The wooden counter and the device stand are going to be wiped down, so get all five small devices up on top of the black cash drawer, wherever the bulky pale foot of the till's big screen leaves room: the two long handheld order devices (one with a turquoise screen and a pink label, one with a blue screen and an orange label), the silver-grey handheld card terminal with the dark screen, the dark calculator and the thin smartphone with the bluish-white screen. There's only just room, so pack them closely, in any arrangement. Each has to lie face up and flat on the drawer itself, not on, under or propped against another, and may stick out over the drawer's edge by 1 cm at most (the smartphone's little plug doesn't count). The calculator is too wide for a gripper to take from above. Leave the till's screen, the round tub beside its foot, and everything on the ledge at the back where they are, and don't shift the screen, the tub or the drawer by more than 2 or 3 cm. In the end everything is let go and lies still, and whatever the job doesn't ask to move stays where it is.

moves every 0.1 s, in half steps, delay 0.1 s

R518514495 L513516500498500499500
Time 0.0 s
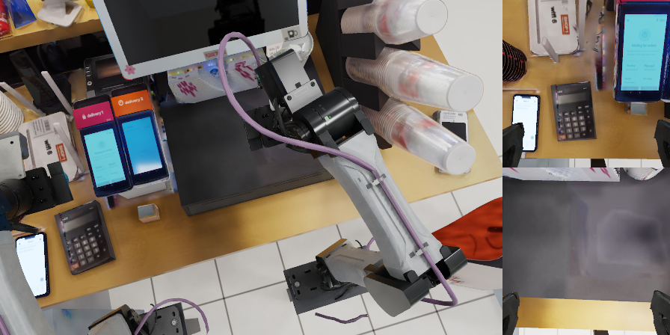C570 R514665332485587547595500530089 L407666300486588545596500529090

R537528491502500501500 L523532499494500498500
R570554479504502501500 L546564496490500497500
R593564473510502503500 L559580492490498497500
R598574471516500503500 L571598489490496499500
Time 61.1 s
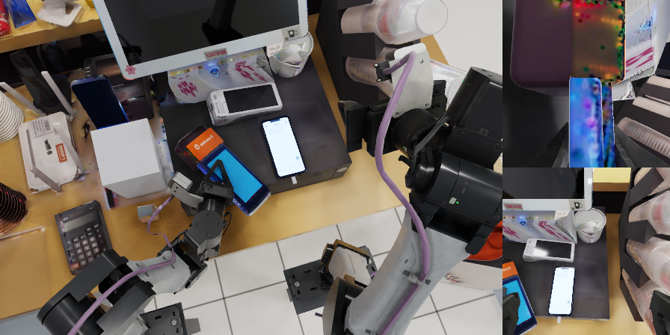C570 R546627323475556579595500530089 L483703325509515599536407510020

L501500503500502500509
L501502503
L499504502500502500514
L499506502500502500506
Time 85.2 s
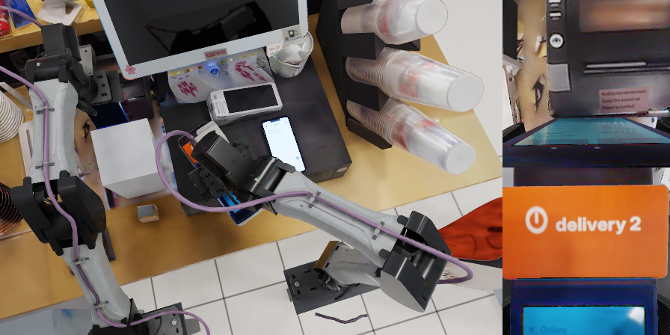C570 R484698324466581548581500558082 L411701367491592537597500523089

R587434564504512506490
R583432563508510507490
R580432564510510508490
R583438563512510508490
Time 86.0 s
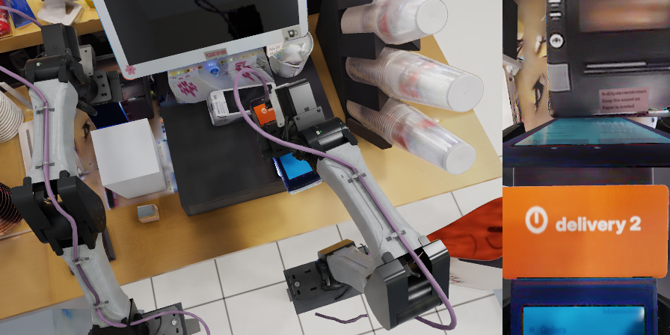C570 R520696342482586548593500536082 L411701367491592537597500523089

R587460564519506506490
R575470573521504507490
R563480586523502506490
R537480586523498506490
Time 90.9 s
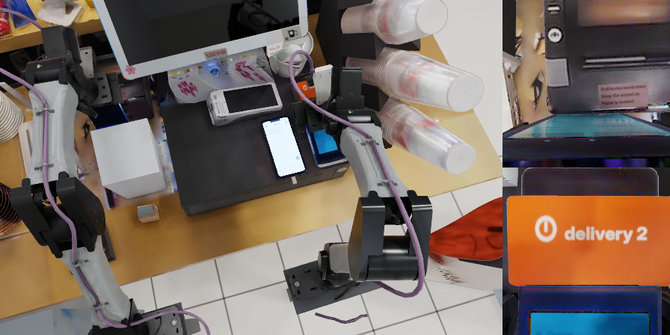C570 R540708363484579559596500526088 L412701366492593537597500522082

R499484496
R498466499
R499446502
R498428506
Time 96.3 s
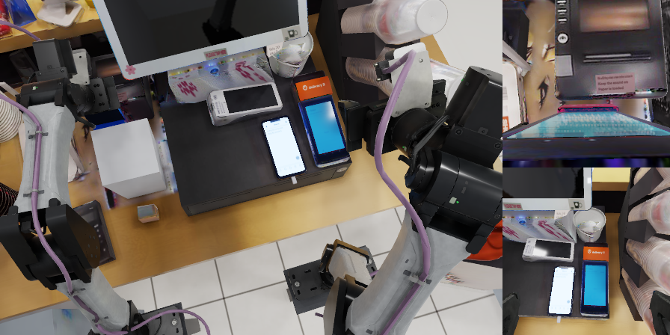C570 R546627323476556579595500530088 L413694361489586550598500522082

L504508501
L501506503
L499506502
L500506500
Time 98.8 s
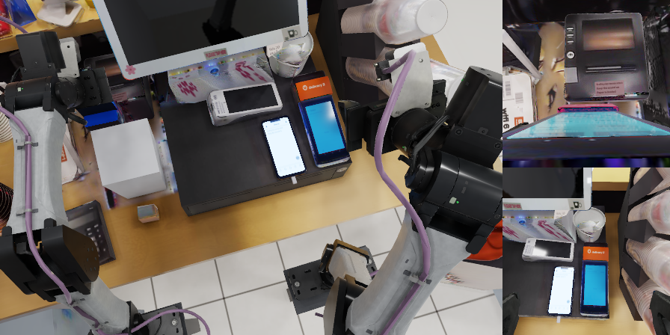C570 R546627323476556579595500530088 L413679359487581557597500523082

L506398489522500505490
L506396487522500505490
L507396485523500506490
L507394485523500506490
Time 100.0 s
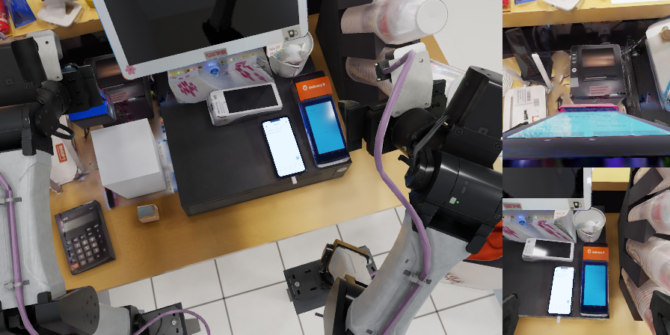C570 R546627323476556579595500530088 L418654344483569570598501522082

L540468442518498502490
L550466449520498502490
L566466467520496502490
L575472482518494502490
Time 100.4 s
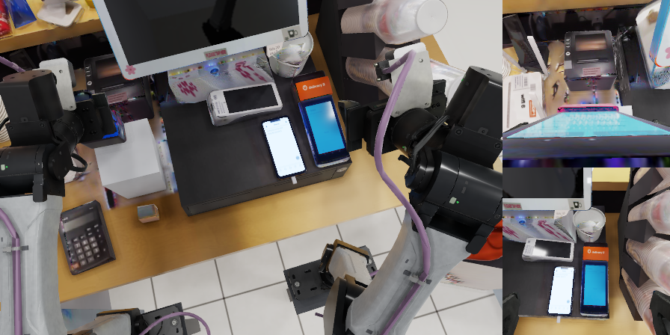C570 R546627323476556579595500530088 L426654332484568572598502521082

L580478499516492501490
L577484508515488501490
L574486511515486501490
L572488513515484501490
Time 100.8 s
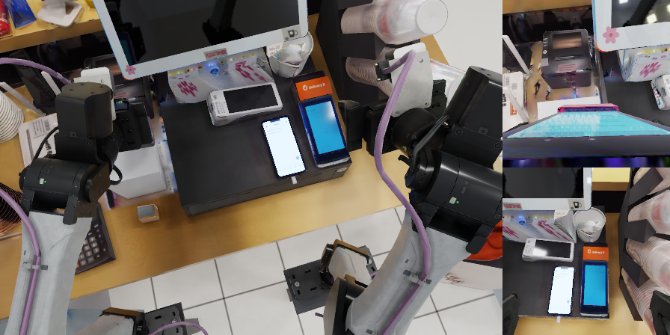C570 R546627323476556579595500530088 L443653330486565574598502517082

L572494517510482501490
L572496519510482501490
L563500525510482501490
L553500524513482500490
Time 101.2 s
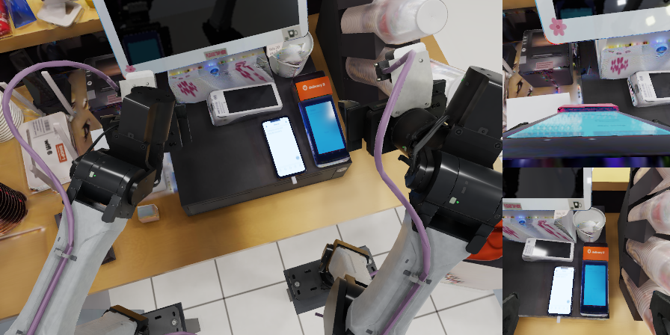C570 R546627323476556579595500530088 L458656330485565575598502518082

L530508531512482502490
L516514541512482502490
L502518547515484501490
L495524549512488502490
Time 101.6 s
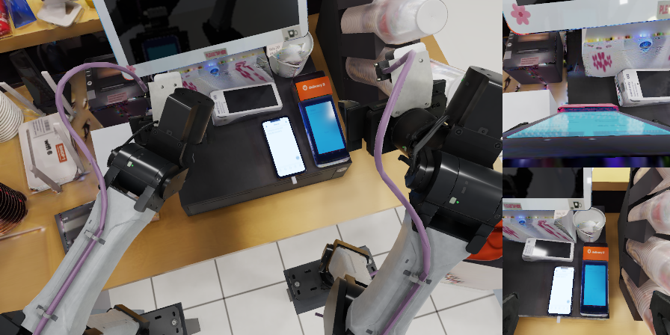C570 R546627323476556579595500530088 L466660333483564574598502521082

L490528545510490501490
L488528544510492503490
L486514537510492503490
L489502528510494503490
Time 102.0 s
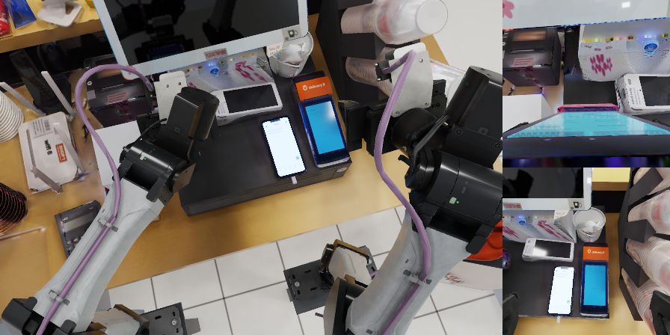C570 R546627323476556579595500530088 L466666337481564575597502523082

L491492520510494503490
L490492518508496502490
L489494515505496504490
L487496513505494504490
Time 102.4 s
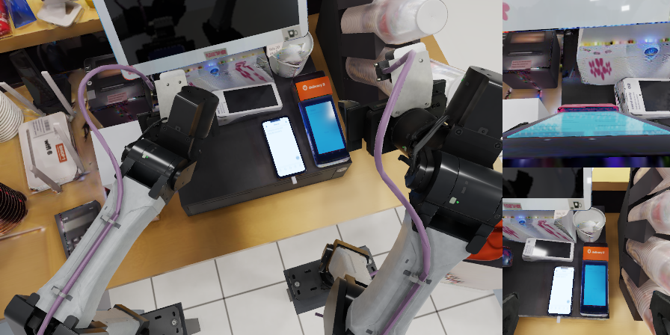C570 R546627323476556579595500530088 L466666339482562576597501523082

L490496511505496504490
L493498508503496503490
L494498504
L495500503
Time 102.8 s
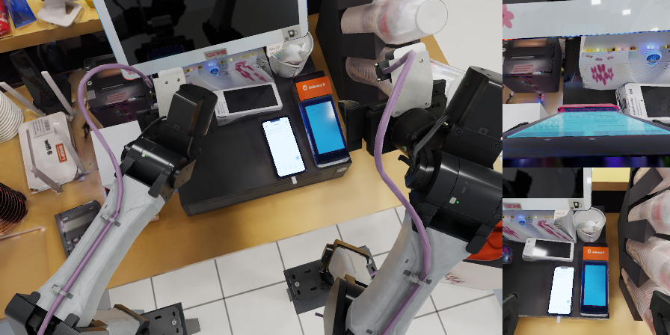C570 R546627323476556579595500530088 L466666340480561577597501524082

hold
hold
hold
hold
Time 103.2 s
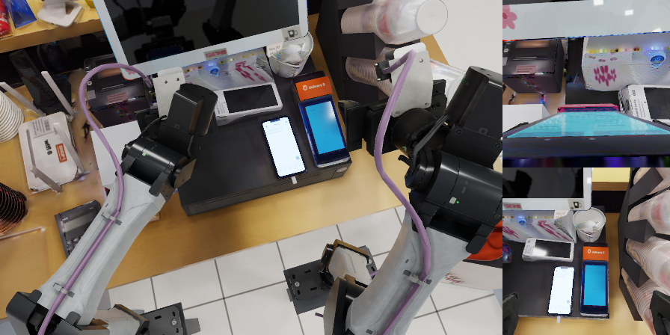C570 R546627323476556579595500530088 L465666341479561577597502525082

hold
L504496489510500503490
L505496478519498506490
L507494465533498509490
L511476453543500510490
L514462456554500507490
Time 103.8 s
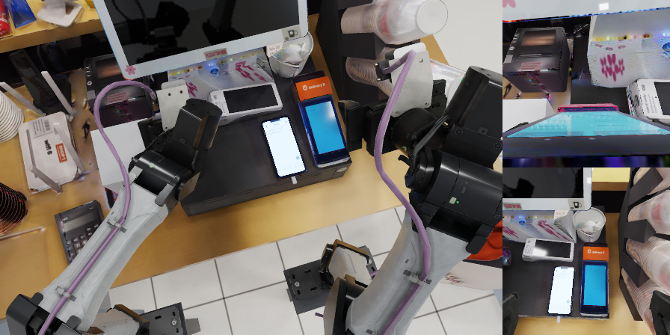C570 R546627323476556579595500530088 L465672337475556579596506526082

L514458464561498505490
L512464470559496505490
L511470472558496504490
L509474480550496502490
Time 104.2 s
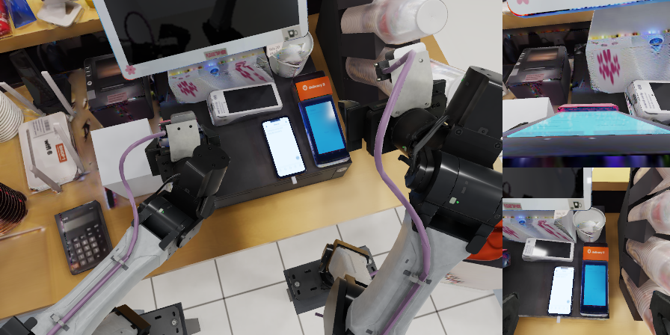C570 R546627323476556579595500530088 L467674330474536590596508525082

L506476483545498498490
L506478489535498495490
L507484492530500493490
L508486494522502490490
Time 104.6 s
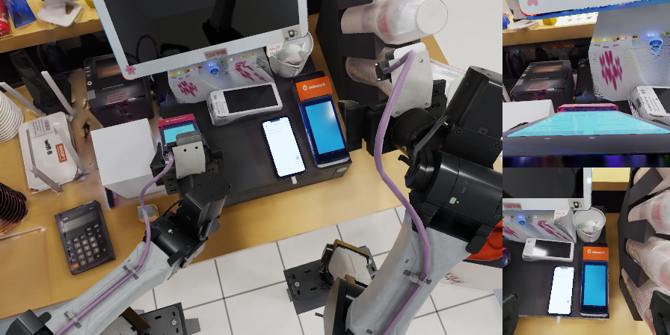C570 R546627323476556579595500530088 L467678328471521593596508528082

L510496495517504493490
L513504498511504493490
L515512499508506496490
L517516499503506497490
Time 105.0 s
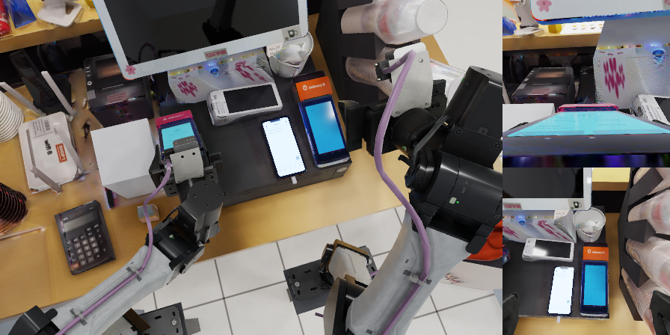C570 R546627323476556579595500530088 L466678327470515594595504530082

L518518497503508497490
L518510497503508497490
L518506497503508497490
L517500499503508497490
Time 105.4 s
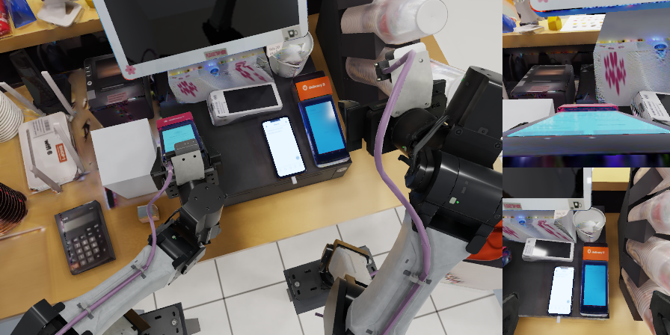C570 R546627323476556579595500530088 L466680327469514594595504530082

L517500499501508496490
L517502499501508498490
L516504497501508498490
L515504499501506498490
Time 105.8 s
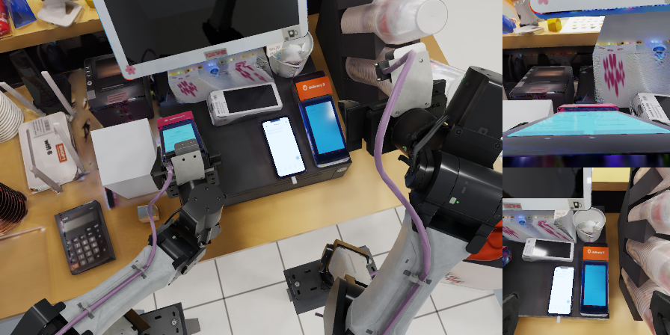C570 R546627323476556579595500530088 L466680327470513594595503530082

L511504499501506498490
L508502501
L506500502
L504500501
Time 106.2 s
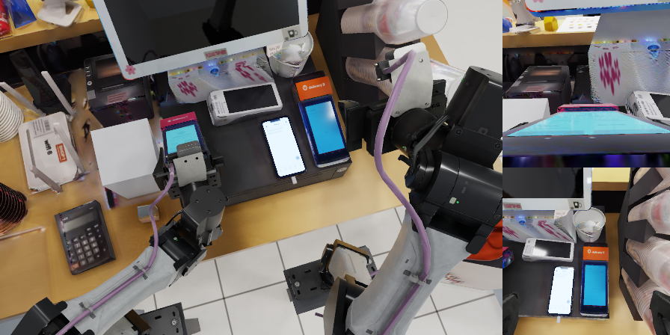C570 R546627323476556579595500530088 L467680327471513595596503529082

hold
hold
hold
hold
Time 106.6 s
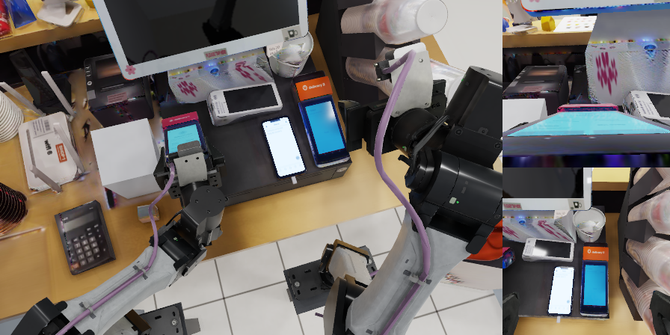C570 R546627323476556579595500530088 L468680327473513595596502527082

hold
L501508490500500500507
L504514480
L507524473
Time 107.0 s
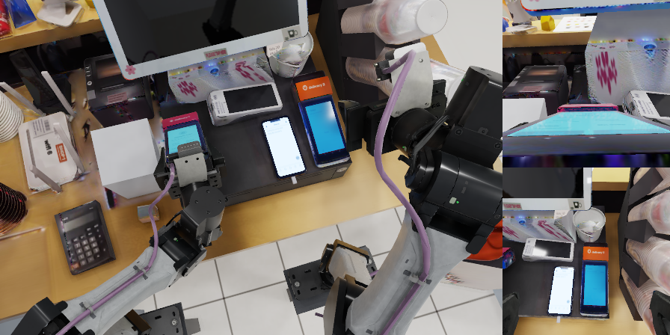C570 R546627323476556579595500530088 L468681327473513595596502527082

L507532466
L505542464
L505548464494502504500
L505554466492500504500
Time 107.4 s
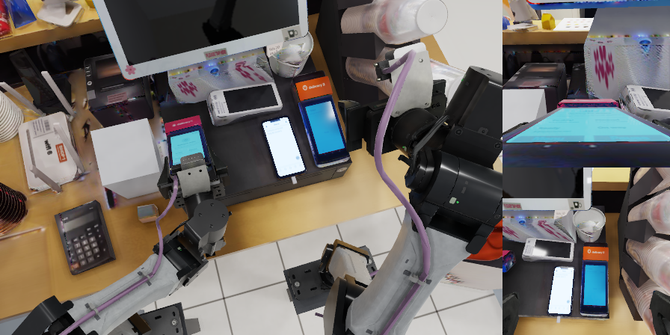C570 R546627323476556579595500530088 L470683322473511596596500527082

L504558468492500506500
L503564472492500506500
L502568475491500508500
L500570479489500507500
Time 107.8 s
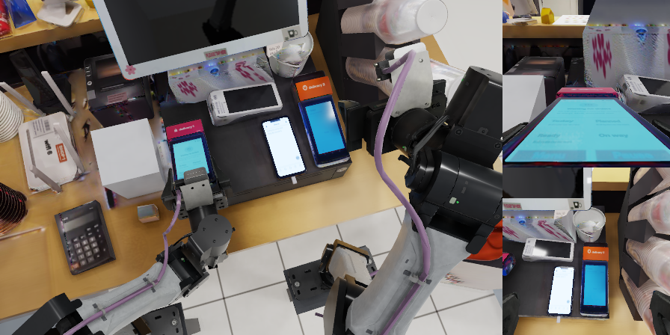C570 R546627323476556579595500530088 L471688318474509596596498526082

L499570483489500509500
L496558486489498509500
L494546492489498509500
L494536494491498508500
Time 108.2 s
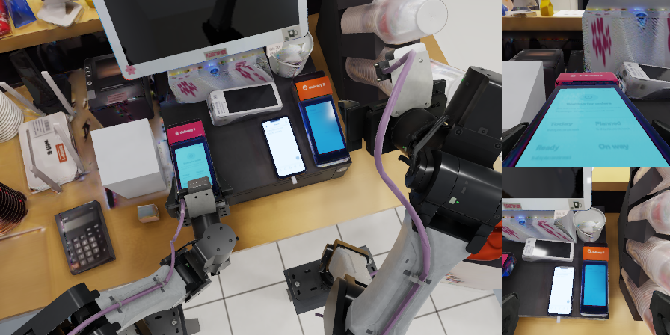C570 R546627323476556579595499530088 L472693316474510596596498526082

L493534496491500508500
L493534496489500509500
L493532496488500511500
L495532496488500511500
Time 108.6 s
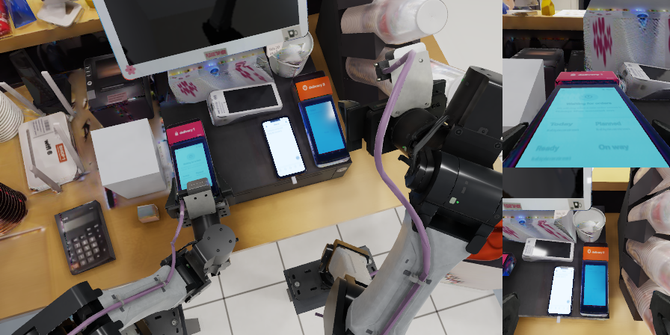C570 R546627323476556579595499530088 L472693315474509596596496527082

L495530496488500511500
L495526496490500511500
L497520497492500510500
L496512499494500506500
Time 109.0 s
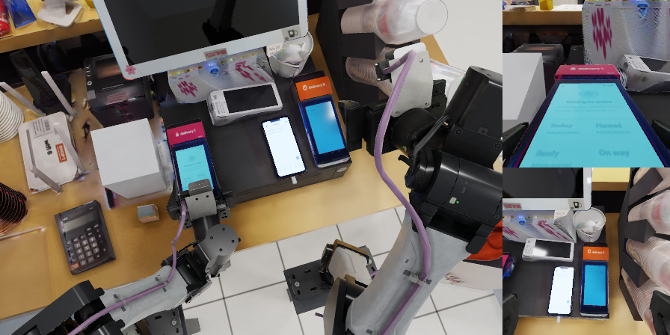C570 R546627323476556579595499530088 L472696315474512596597499526082

L496508499496500507500
L496508499496500507500
L496504499496500505500
hold
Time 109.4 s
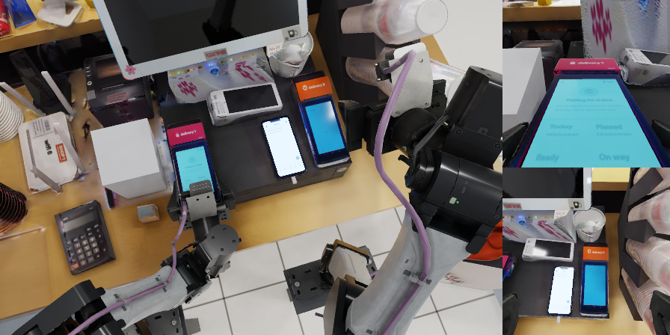C570 R546627323476556579595499530088 L472698315475513596597501525082

L497494501
L497492501
L497492501
L497492501
L497492501
L497492501
L494500513
L490510524499498497500
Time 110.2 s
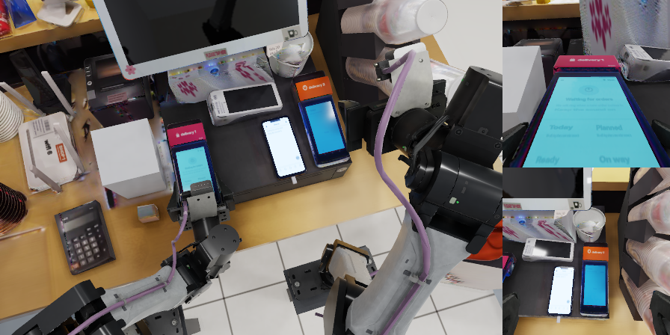C570 R546627323476556579595499530088 L472698315475514596597503525082

L488518536495498496500
L495524542494500494500
L503526543492504491500
L507530542490506491500
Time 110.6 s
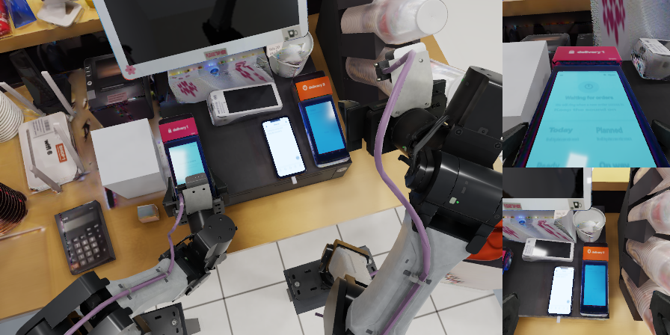C570 R546627323476556579595499530088 L468701319470517594596505529082

L512530533491508489500
L515532526491508489500
L518536514490510491500
L518540510490510492500
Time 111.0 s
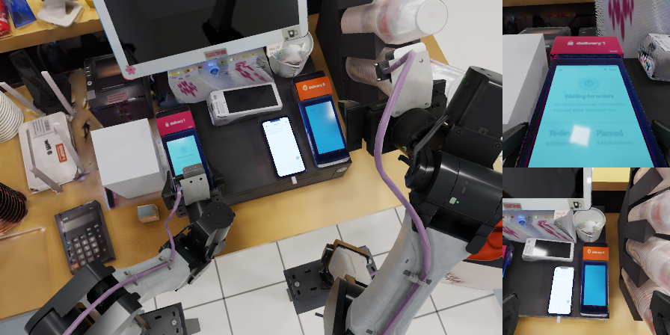C570 R546627323476556579595499530088 L466704323469520593595503531082

L517538506491510495500
L517532506490510497500
L517522506493510496500
L517520506493510496500
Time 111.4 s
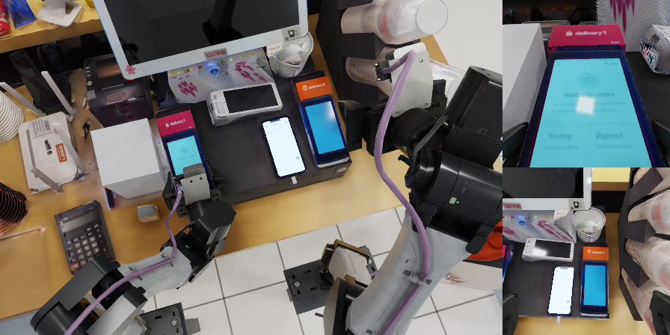C570 R546627323476556579595499530088 L466706324469522593595503531082

L517520506493510496500
L517520506493510496500
L518518504495510496500
L518514504495510496500
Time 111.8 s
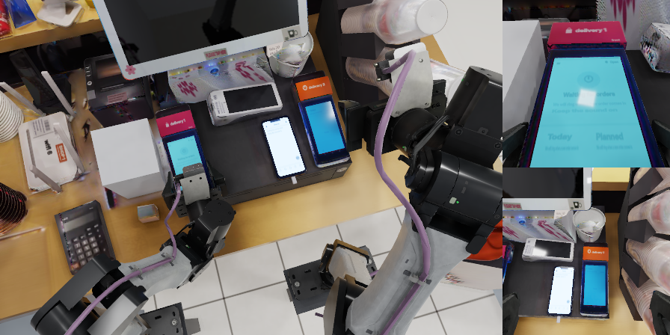C570 R546627323476556579595499530088 L466707324470523592595503530082

L516506503497508497500
L516506501498508499500
L513506500498508499500
L509506499498506499500
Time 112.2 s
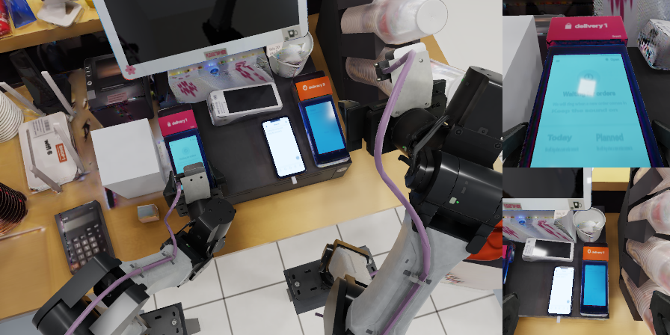C570 R546627323476556579595499530088 L467708324471524593596502529082

L506506500
L505506497
L503506497
L503506499
L503506499
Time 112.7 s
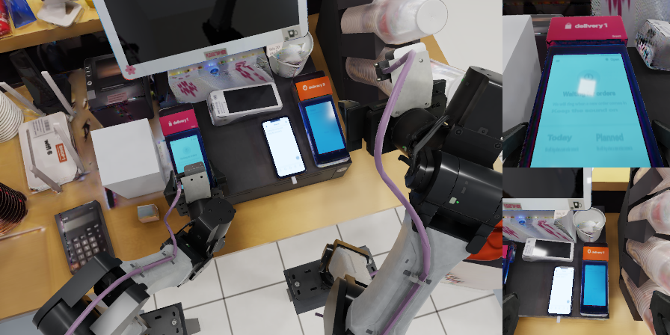C570 R546627323476556579595499530088 L468708325472524593596501528082

L503506499
L501506498
L499506497
L499506497
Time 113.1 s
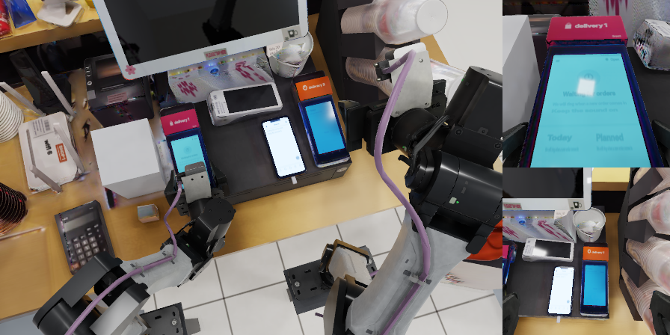C570 R546627323476556579595499530088 L468708325473524593596501528082

L499506496
L499506497
L499504497497500501514
L499504497497500501507
L497500497499498502506
L490488499506492502500
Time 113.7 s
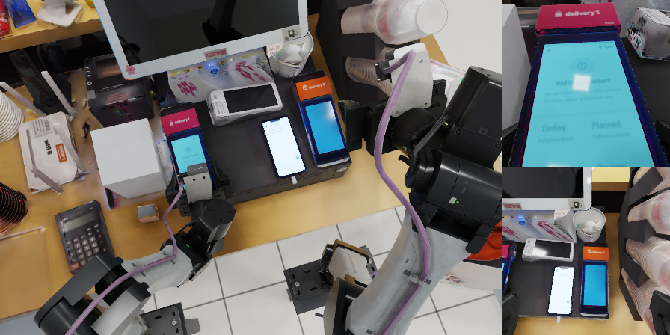C570 R546627323476556579595499530088 L469710325477527593597501524088

L488488498506492502500
L488488498506492502500
L490488499506492502500
L490488499504492501500
L490490499504492501500
L489490501504494501500
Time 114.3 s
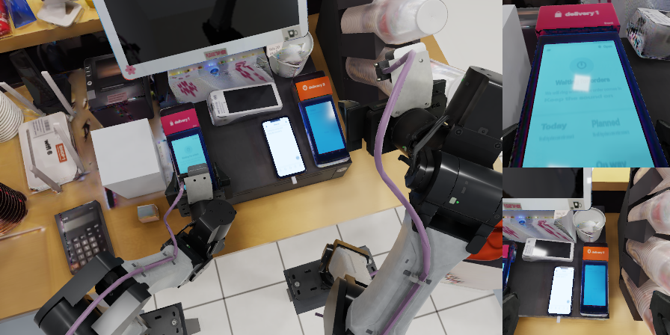C570 R546627323476556579595499530088 L469710324476527593597502524089

L492476499504494501500
L493460496
L497434489
L502408486506496496500
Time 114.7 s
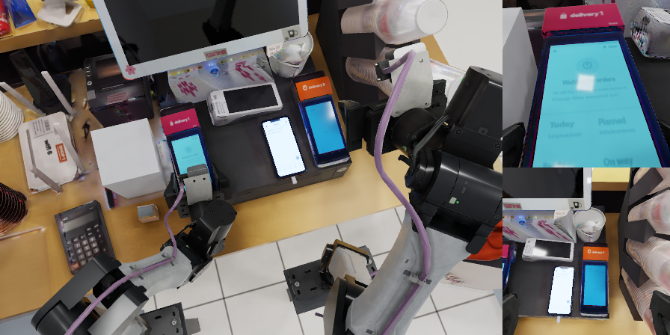C570 R546627323476556579595499530088 L468709323474527593597505525089

L489402488506492489500
L470414490502486486500
L428444489495476482500
L394464489489466475500
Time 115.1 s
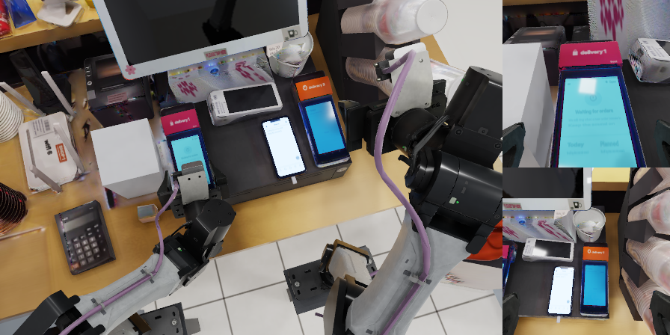C570 R546627323476556579595499530088 L467697320473527592596504527089

L357480487486454466500
L346488483484450459500
L345500473483448455500
L347506465482446452500
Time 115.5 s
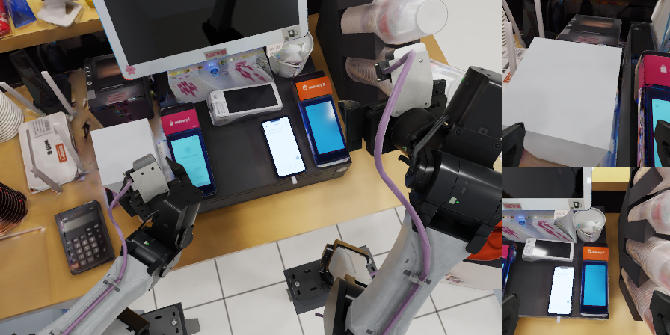C570 R546627323476556579595499530088 L443694318453538580586497552089

L354512459483446450500
L359516454483444448500
L373526452484444446500
L383536452484444446500
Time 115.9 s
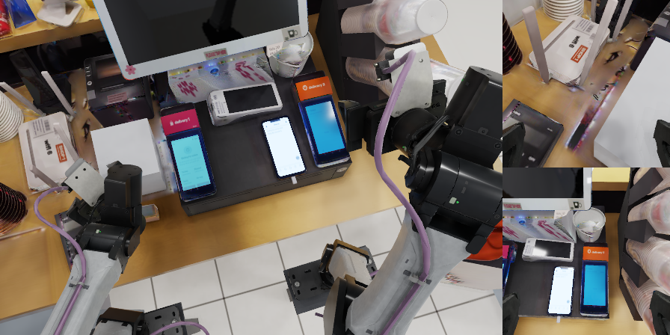C570 R546627323476556579595499530088 L415697310438557554561492578089

L397564454481446448500
L407582455479446447500
L421594464482450452500
L430594475487452456500
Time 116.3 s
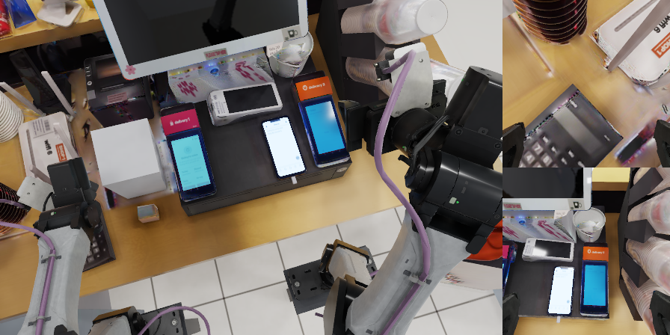C570 R546627323476556579595499530088 L395710300441578522531497595089

L444582490495460465500
L451572501500466473500
L463548515506474483500
L467532523511480491500
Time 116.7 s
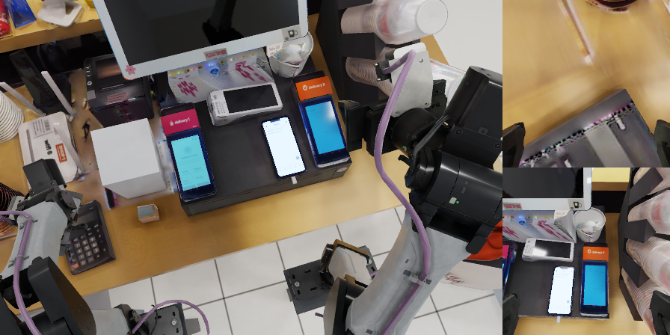C570 R546627323476556579595499530088 L387727294455589498512508599089

L474508529516486497500
L479494527517488499500
L484490522515490501500
L484486522515492501500
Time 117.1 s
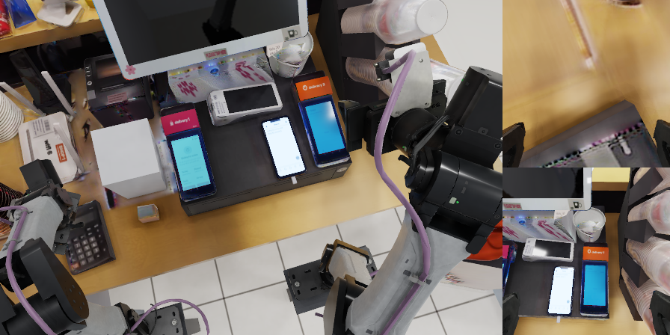C570 R546627323476556579595499530088 L385731295457590497508508599089

L484486522515492501500
L484486522515492501500
L487488519512492502500
L492494510508496501500
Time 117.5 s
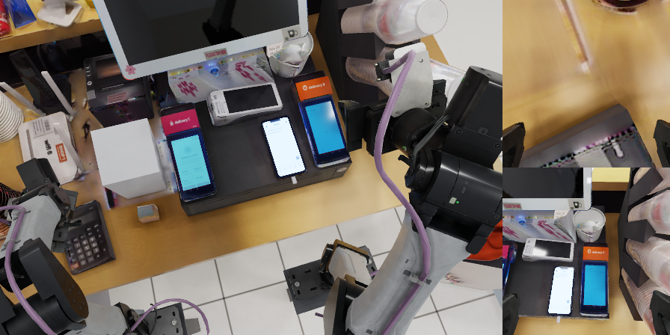C570 R546627323476556579595499530088 L384730296458591499506504600089

L499498504
hold
hold
hold
